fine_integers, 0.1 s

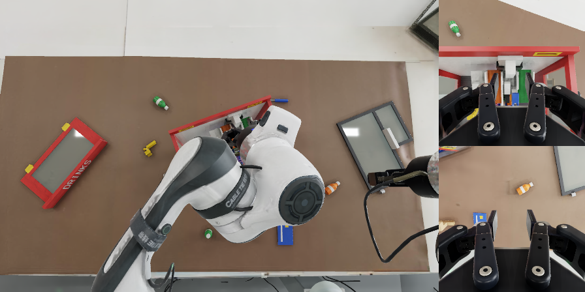R 456 -361 340, -1 1 -100, 6 -100 -1, 40. L 593 -50 280, 49 12 -86, 33 -94 5, 41. Camera 451 20 890, 14 -2 -99, 0 -100 2
45629,-36136,34008,-31340,-883,188,3956,59291,-5041,28034,-29507,-5176,-8117,4078

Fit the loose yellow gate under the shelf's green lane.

45624,-36134,34015,-31342,-877,181,3948,58736,-5029,29386,-29286,-5219,-8089,4067
